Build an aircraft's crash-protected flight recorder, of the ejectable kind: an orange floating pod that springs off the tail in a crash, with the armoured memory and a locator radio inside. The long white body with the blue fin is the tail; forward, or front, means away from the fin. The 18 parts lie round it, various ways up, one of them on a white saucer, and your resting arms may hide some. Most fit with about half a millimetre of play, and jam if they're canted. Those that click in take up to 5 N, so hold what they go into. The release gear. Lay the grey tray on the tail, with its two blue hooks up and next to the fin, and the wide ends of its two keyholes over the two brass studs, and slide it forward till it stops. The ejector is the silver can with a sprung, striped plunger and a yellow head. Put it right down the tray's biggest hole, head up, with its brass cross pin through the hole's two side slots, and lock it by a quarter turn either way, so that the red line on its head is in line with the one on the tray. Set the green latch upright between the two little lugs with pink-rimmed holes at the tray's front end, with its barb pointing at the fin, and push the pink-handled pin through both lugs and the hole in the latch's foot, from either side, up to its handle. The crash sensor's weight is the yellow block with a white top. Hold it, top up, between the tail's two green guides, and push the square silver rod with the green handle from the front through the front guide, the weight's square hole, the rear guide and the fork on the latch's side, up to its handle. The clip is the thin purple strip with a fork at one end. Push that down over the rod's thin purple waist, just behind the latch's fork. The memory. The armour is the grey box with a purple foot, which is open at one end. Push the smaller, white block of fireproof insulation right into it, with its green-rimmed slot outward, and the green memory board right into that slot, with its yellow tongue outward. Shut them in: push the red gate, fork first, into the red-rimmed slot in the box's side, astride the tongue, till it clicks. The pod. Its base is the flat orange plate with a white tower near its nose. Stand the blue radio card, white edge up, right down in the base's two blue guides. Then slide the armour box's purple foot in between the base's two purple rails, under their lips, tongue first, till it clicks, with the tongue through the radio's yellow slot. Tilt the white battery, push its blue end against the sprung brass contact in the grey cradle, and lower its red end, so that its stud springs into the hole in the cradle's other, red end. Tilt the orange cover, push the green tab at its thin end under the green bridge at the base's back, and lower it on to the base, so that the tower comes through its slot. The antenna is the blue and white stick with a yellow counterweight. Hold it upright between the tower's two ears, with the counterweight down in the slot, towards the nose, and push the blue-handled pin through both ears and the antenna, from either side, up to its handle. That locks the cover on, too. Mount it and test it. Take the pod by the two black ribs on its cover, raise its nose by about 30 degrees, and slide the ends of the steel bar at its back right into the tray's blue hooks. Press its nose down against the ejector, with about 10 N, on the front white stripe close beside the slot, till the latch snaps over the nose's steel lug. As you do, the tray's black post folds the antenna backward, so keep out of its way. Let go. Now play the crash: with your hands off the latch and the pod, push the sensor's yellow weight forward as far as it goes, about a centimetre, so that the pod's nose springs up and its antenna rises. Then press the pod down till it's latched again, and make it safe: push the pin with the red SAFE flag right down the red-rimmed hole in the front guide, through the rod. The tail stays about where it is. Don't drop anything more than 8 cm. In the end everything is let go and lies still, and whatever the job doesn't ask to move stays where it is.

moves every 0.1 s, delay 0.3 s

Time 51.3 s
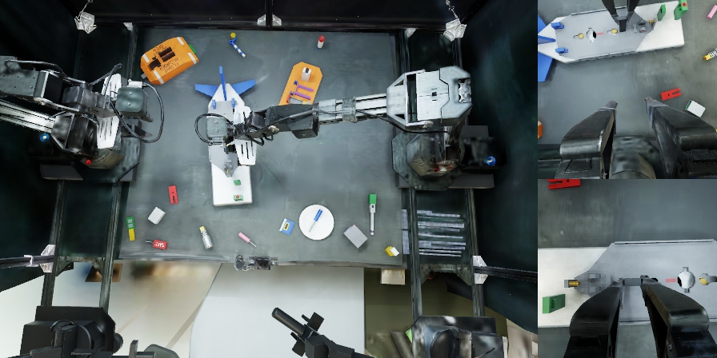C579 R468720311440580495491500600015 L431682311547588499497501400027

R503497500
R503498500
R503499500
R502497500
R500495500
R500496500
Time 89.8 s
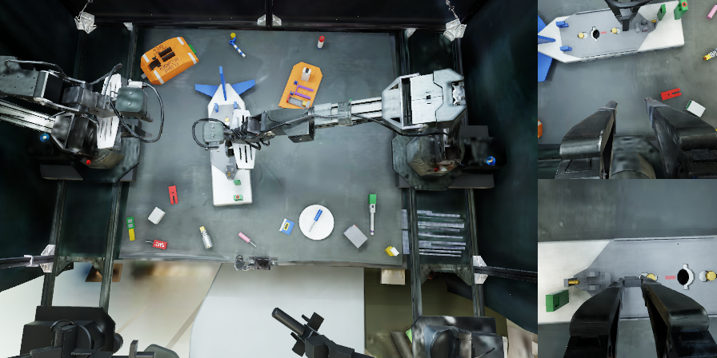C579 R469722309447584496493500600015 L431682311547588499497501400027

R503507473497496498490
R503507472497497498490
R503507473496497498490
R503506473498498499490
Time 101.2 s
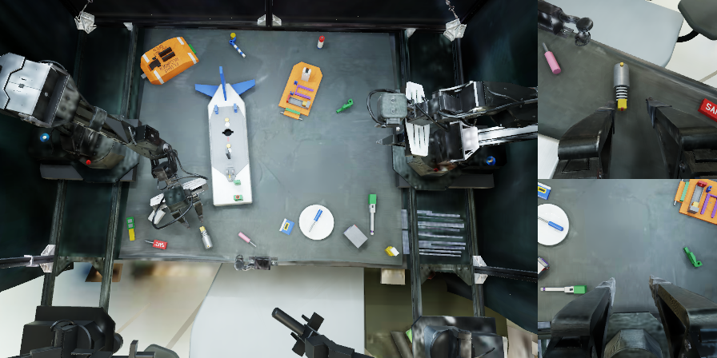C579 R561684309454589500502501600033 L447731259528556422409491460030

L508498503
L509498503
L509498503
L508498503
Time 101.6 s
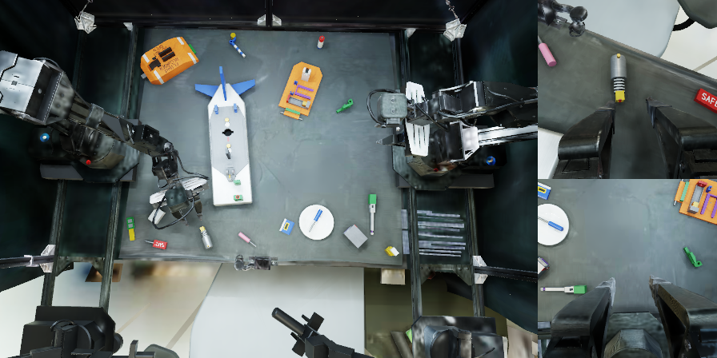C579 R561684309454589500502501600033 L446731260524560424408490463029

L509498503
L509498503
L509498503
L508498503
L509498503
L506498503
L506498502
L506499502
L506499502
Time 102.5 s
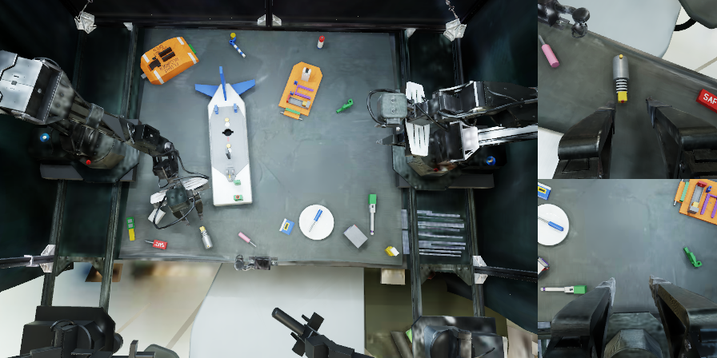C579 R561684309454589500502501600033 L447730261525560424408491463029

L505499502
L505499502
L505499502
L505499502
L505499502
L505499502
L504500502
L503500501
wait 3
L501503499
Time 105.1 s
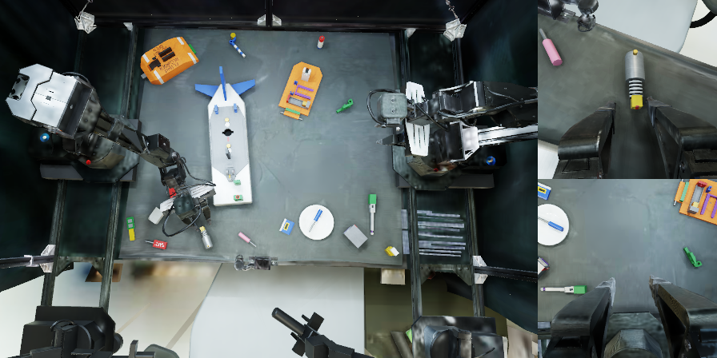C579 R561684309454589500502501600033 L451739257530560426409496460029

L495501496
L495501496
L495501496
L495501496
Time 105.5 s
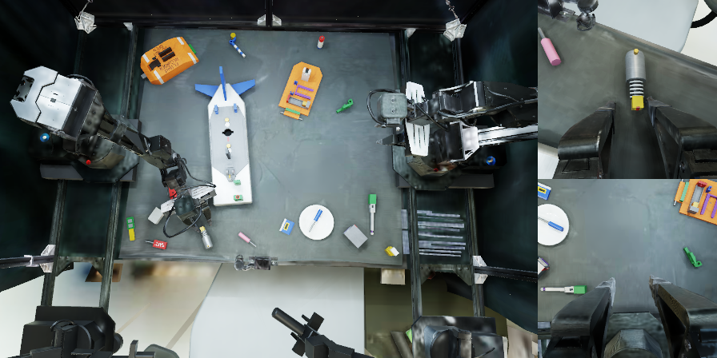C579 R561684309454589500502501600033 L452740257531560426409497459029

L495501496
L495501496
L496501496
L497501498
L498501499
L498501499
L498500499
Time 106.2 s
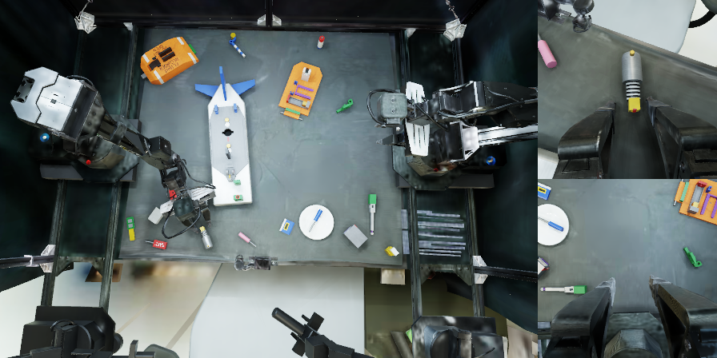C579 R561684309454589500502501600033 L451740256530560426408497461029

L498500499
L498500499
L498500499
L498500499
L498500499
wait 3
L499500500500500500470
L500500500500500500470
L499500500500500500485
L500500501500500500490
L500500500500500500490
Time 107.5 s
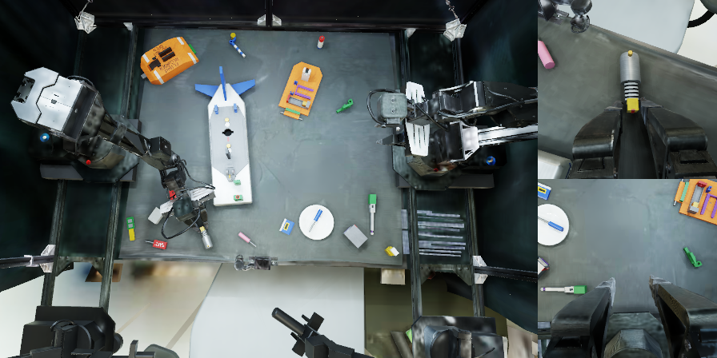C579 R561684309454589500502501600033 L451740256529560425408497461013

L500500500500500500490
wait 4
L500497501
L500493500
L500481502503499497490
L501471505505498495490
L500466510513498487490
L500466516519497481490
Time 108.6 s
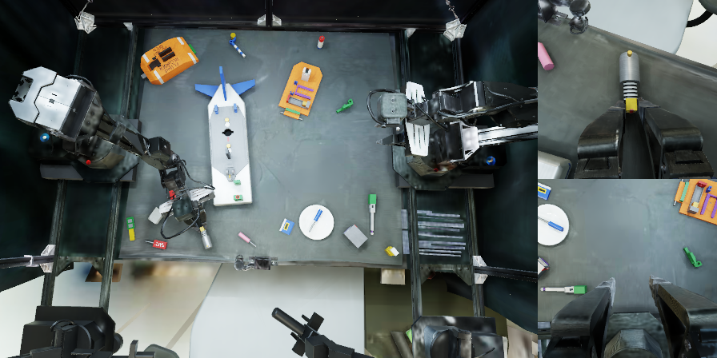C579 R561684309454589500502501600033 L451739256529560426408497462011

L501466519524495479490
L502467521527494479490
L503470522528493482490
L503474523529491486490
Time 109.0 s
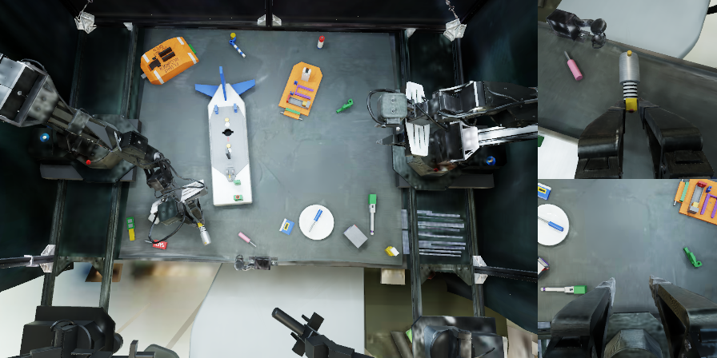C579 R561684309454589500502501600033 L451727259542565437410520461011

L505479528530489492490
L507481531531487496490
L504488539530484504490
L501494544530482508490
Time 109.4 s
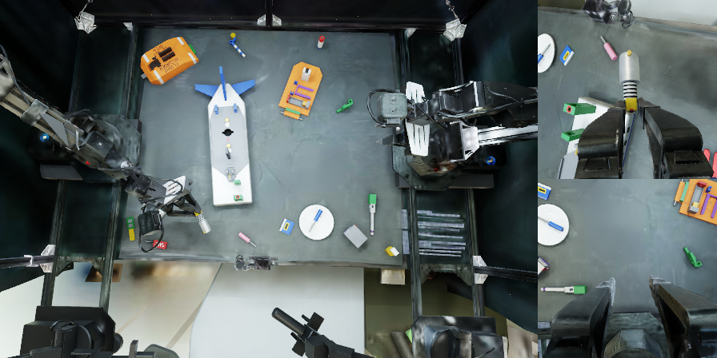C579 R561684309454589500502501600033 L452718267560572465420552469011

L495499548529481513490
L491502550528480517490
L486503549526479521490
L483503550524479522490
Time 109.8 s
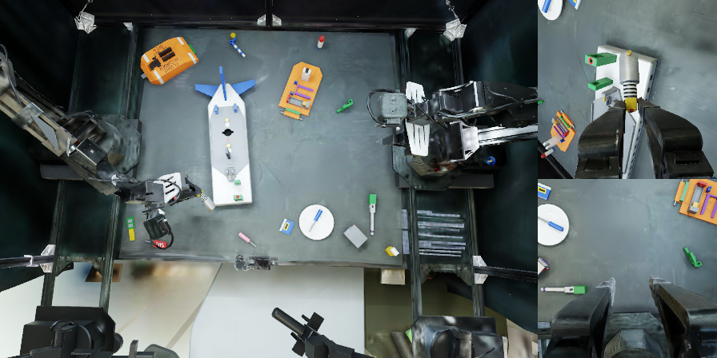C579 R561684309454589500502501600033 L452715281560580505423559478011

L478502548521479525490
L475501545519479526490
L472501540517479529490
L470501536514480530490
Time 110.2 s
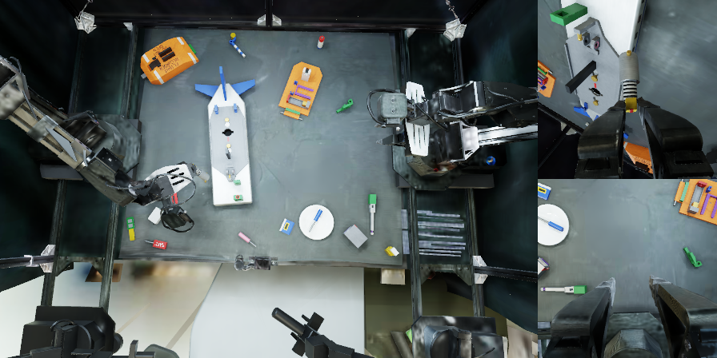C579 R561684309454589500502501600033 L446717298534584542413545478011

L471503529511482529490
L473505524508483527490
L482510516505488519490
L490514510503492511490
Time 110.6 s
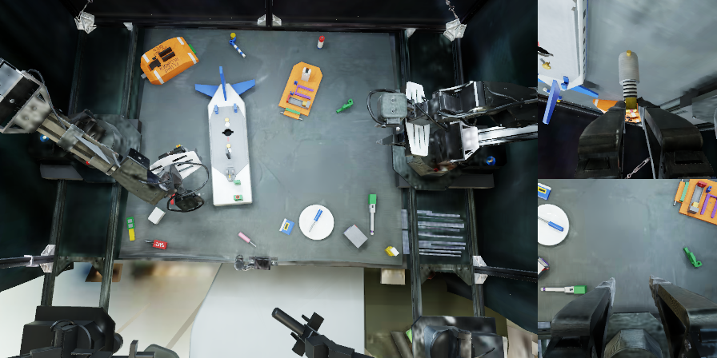C579 R561684309454589500502501600033 L436718311493578562408518465010

L496512505502495505490
L499507503502497502490
L500502503
L501500503
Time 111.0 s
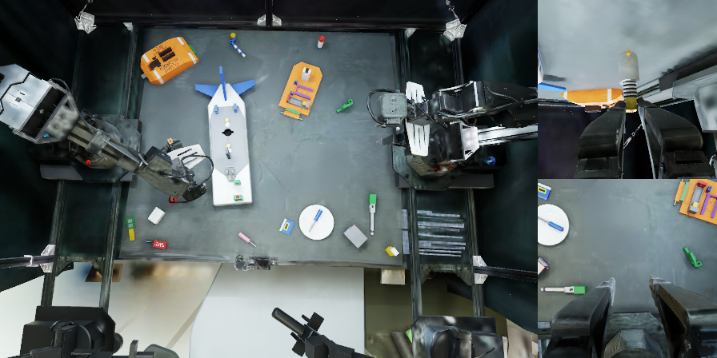C579 R561684309454589500502501600033 L430723316469571563411501455010

L500499503
L501498503
L501498503
L501498503
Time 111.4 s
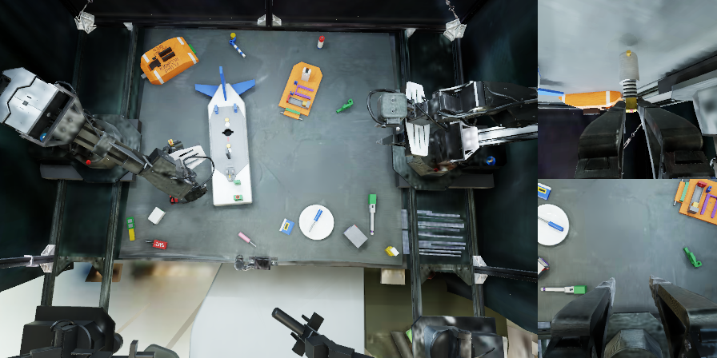C579 R561684309454589500502501600033 L430724316468570563411500455010

L501498503
L501498503
L501498503
L500499502
L500500502
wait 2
L500501500
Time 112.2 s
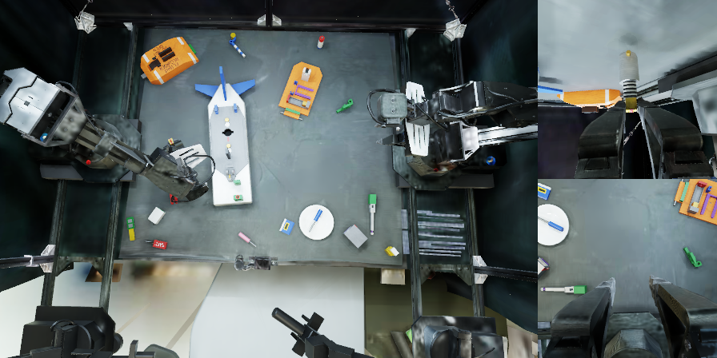C579 R561684309454589500502501600033 L430724316467570564412500453010

L500503500501500501490
L500506499501500502490
L501507499502500502490
L501508498502500502490
L501506498
L501505498
L500504498500501501490
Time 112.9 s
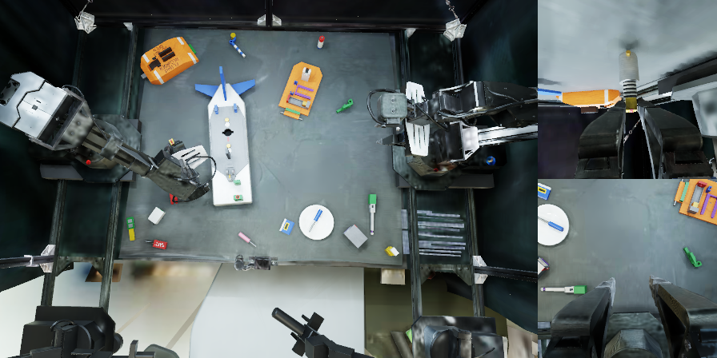C579 R561684309454589500502501600033 L430726316465567565412499453010

L500502498
L500501498
hold
hold
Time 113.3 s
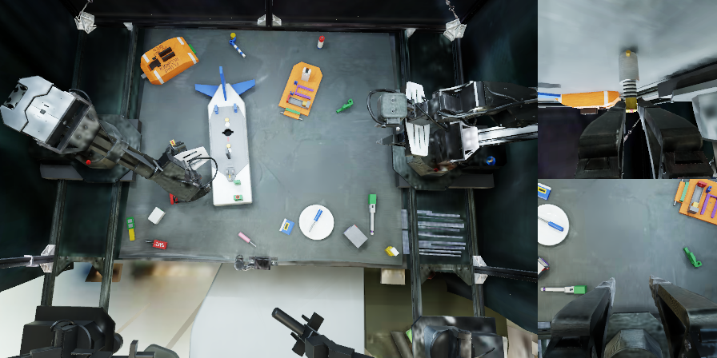C579 R561684309454589500502501600033 L430728316463566565412498452010

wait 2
L500503499
L500505499
L500506499
L499506499
L500500500
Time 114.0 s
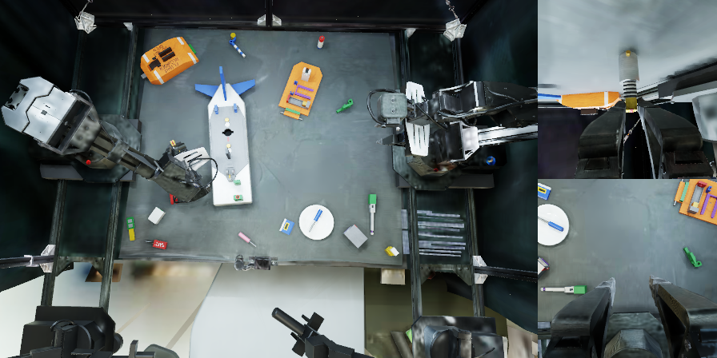C579 R561684309454589500502501600033 L430728316464566565412498453010

L500500500
L500499500
L499499499
L500498499
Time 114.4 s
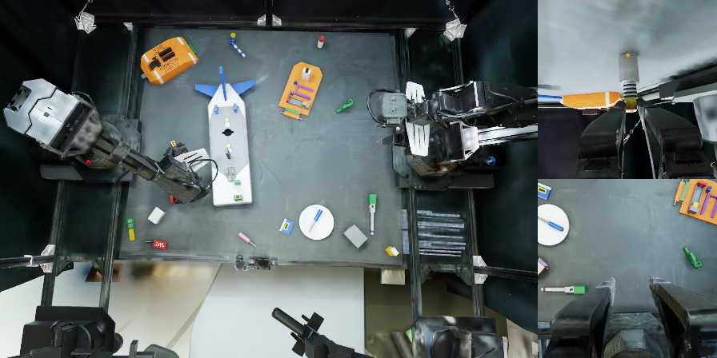C579 R561684309454589500502501600033 L430729316464565566411498454010

hold
L500499499499500499520
L500499499499500499520
L500498499500500500515
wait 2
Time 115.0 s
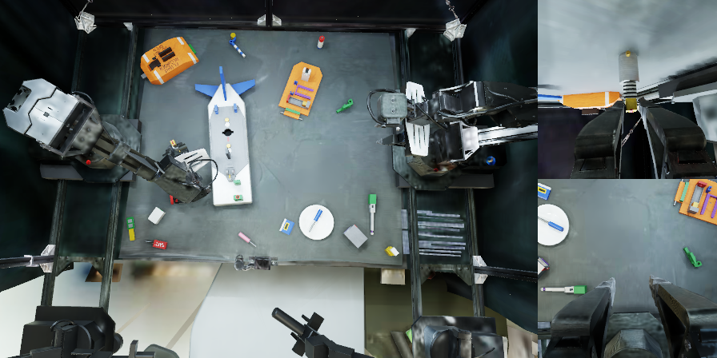C579 R561684309454589500502501600033 L430729316464566566412498453021

hold
hold
L501498499
L501497497
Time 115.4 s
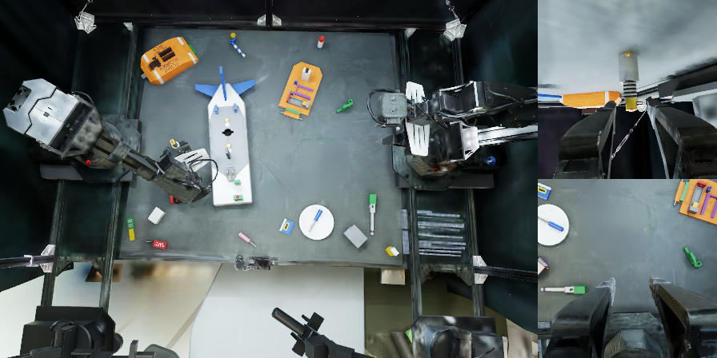C579 R561684309454589500502501600033 L430728316464565566412498453029

L504493493
L506488489
L507484488495500498500
L506482488491499497500
L501484496483497494500
L497487504476496492500
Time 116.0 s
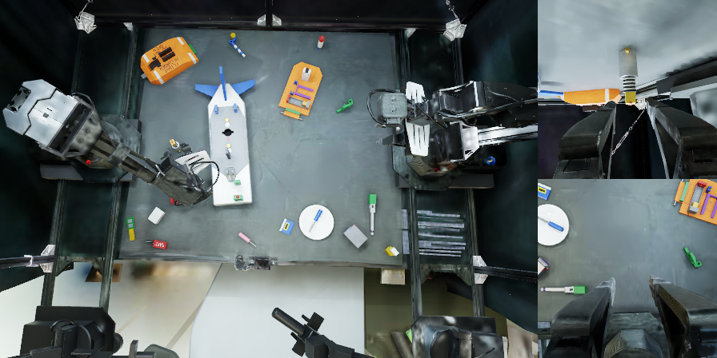C579 R561684309454589500502501600033 L432726313463566566412498453029

L494490511472496488500
L492492513472496485500
L493493511475497482500
L495494510479498481500
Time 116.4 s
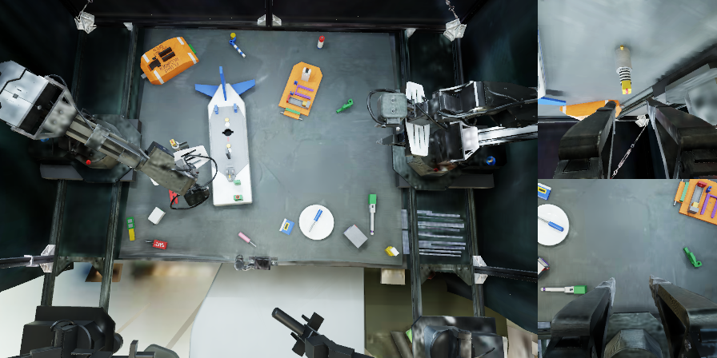C579 R561684309454589500502501600033 L432720311468581549412493454029

L496497506486499486500
L497499504492499492500
L497502502496499497500
L498503501
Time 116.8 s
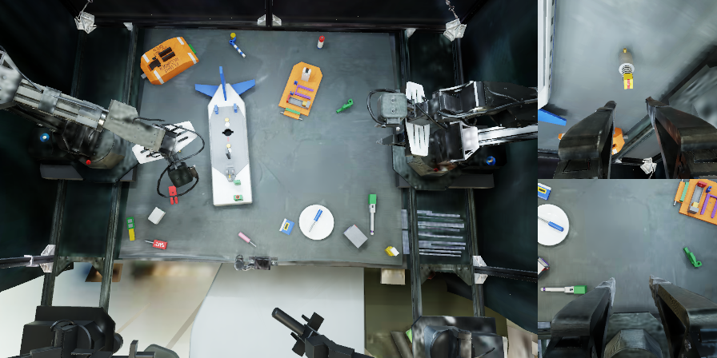C579 R561684309454589500502501600033 L431717315486596522411498454029

L499504501
L498504501
L499504501
L499504501
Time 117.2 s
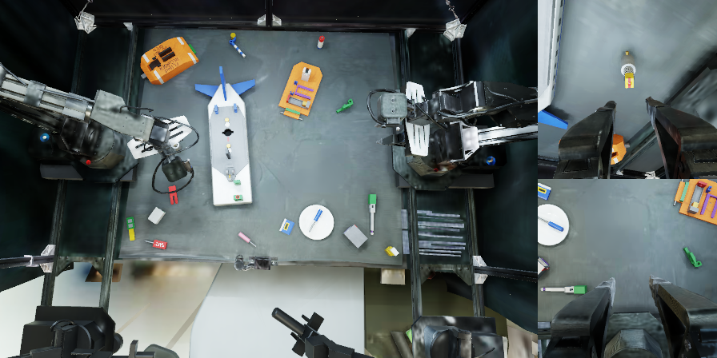C579 R561684309454589500502501600033 L431716316491598518411500454029

L499504501
L498503502
L498503502
L499503502
L499503501
L499502501
L499503501
L499503501
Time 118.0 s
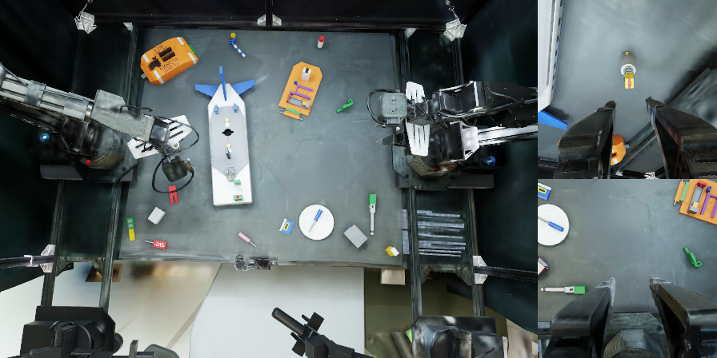C579 R561684309454589500502501600033 L431716316491598517411500454029

L499503501
L499502501
L498503501
L499502501
L499502501
L499502501
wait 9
L500503500
L500507501
L498514502
L497518503501500500500
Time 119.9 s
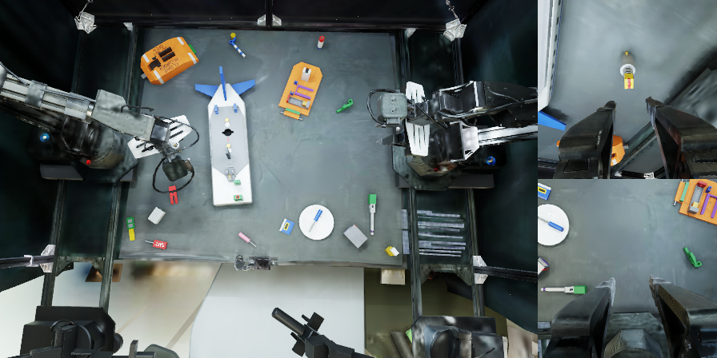C579 R561684309453589500502501600033 L430717316491598517411500454029

L498518503
L499511502
L499509502
L499508502
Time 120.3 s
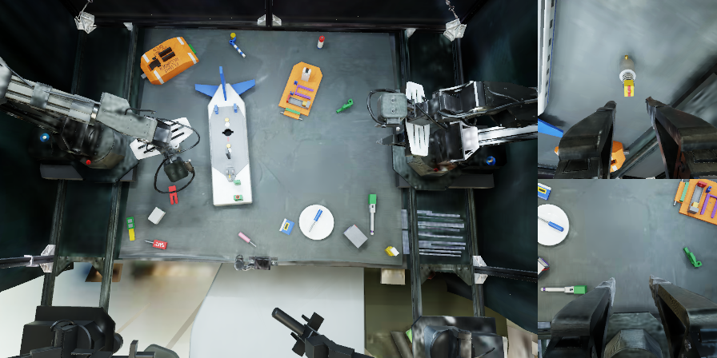C579 R561684309453589500502501600033 L430722316491598517411500454029

L499509502
L498509502
L499509502
L499506501
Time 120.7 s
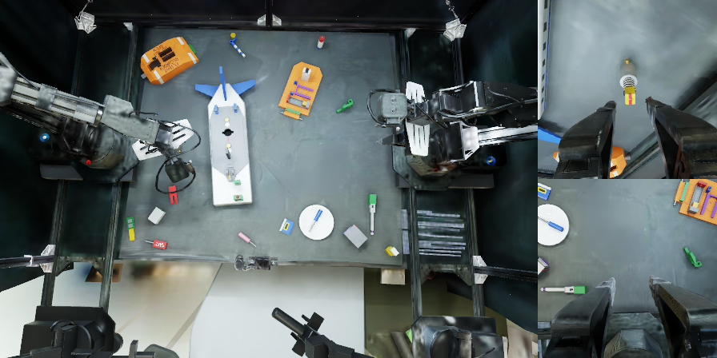C579 R561684309453589500502501600033 L430725317491598517411500455029

L499505501
L499505502
L499503501
L499502501
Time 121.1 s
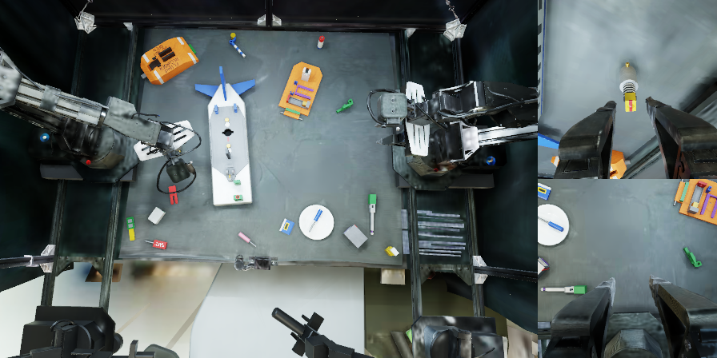C579 R561684309453589500502501600033 L429728317491598517411500455029

hold
hold
hold
hold
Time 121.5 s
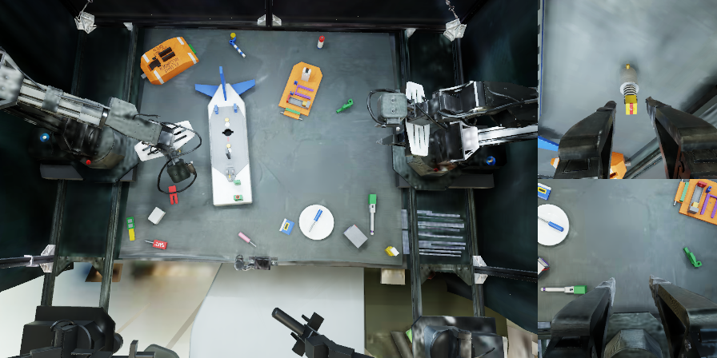C579 R561684309453589500502501600033 L430729317491598517411500455029

L499500501501499500471
L499500501501500500471
L499500500500500500484
L500500499500500500490
L500500499500500500490
L500500499500500500490
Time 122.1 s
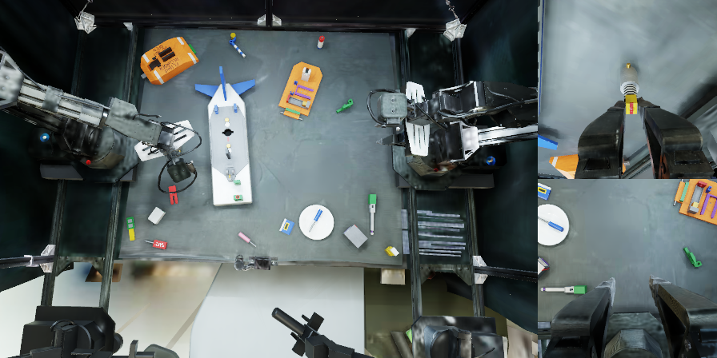C579 R561684309453589500502501600033 L429729318491598518411501454011

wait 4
L500497499
L500494499
L503483500500498500490
L509474500500495499490
L521472502499485498490
L530474506499475497490
L538478509500468497490
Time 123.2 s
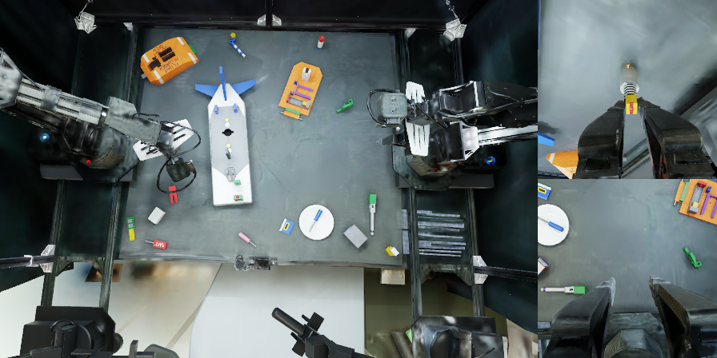C579 R561684309453589500502501600033 L429726318489598519412499452011

L543481510500466497490
L547482511500465497490
L547482512500464498490
L549480513500464498490
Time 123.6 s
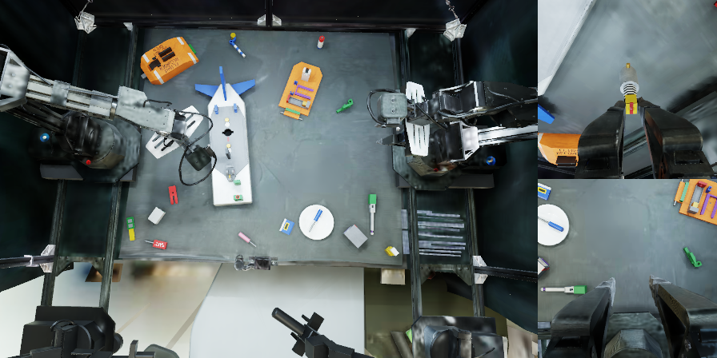C579 R561684309453589500502501600033 L438719319485598515431500427011

L550479513500465498490
L549481513500467498490
L545484513500470499490
L533493510500479498490
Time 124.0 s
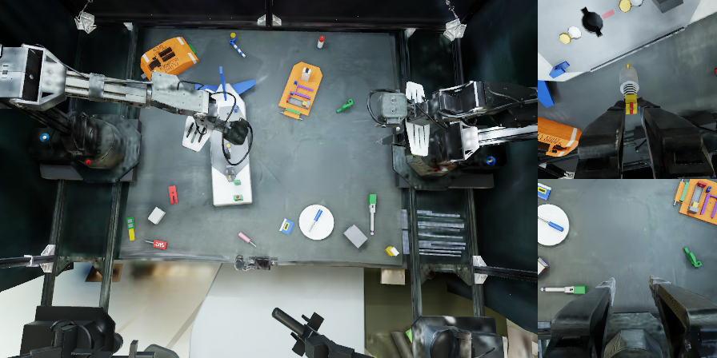C579 R561684309453589500502501600033 L454714322480598507470501405011

L522500507500488498490
L512502504500495497490
L508499502500498497490
L506495502500499497490
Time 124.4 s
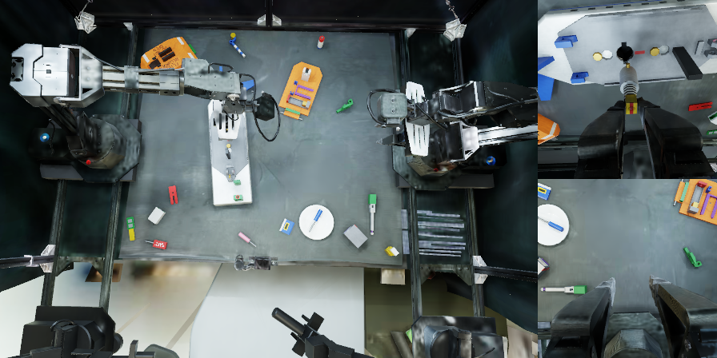C579 R561684309453589500502501600033 L466713325477597500503501400011

L505494503500499497490
L505493503500499497490
L505493503500499497490
L505492503500499497490
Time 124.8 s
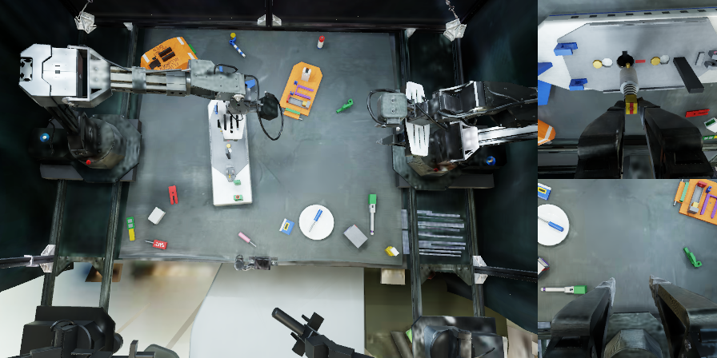C579 R561684309453589500502501600033 L468715325477597499505501400011

L505492503500499497490
L505492503501499496490
L505492503501500496490
L505492503500500497490
L504492503
L504491502
L504492503501500497490
L504492503501500497490
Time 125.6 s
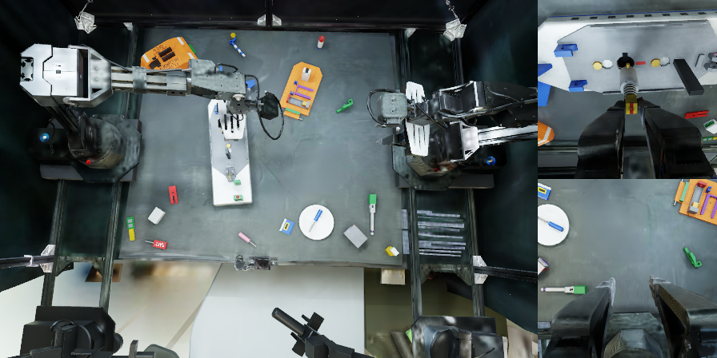C579 R561684309453589500502501600033 L468715325477597499506500400011

L505492503500500497490
L505492503500500497490
L505492503500500497490
L505491503501500496490
L505491503501500496490
L504492502500500497490
L503492502
L503492502
L503492502
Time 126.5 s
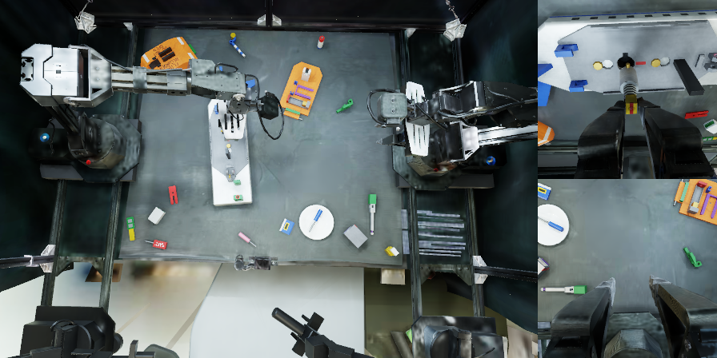C579 R561684309453589500502501600033 L468715326477597499507500400011

L503492502
L503492502
L503492502
L503492501
L503492501
L503492501
L503493501
L502494501
L501495501
L501495501
L501496501
L501498501
L501501501
L501504501
L500504501
L498507500499499501490
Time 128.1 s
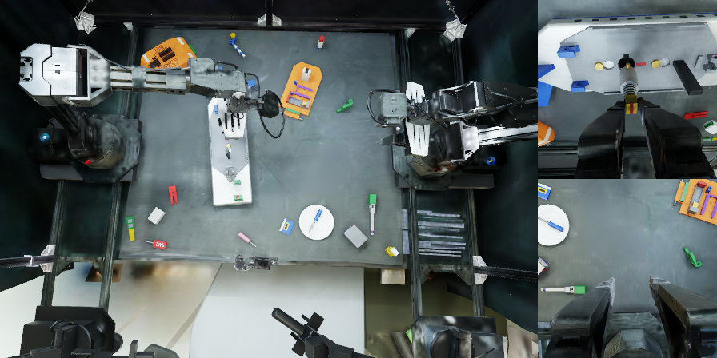C579 R561684309453589500502501600033 L469715326478598499507500400011

L497509500
L497509500
L497509500
L497508500
